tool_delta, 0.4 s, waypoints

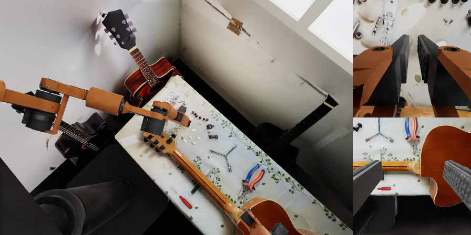R 230 668 -143, 16 97 19, 71 2 -71, 72. L 36 944 205, 26 97 4, 88 -22 -42, 10. Camera 979, 0 97 24, 100 0 0

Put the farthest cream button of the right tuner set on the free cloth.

R501500500500500500500 L482511500501500471496
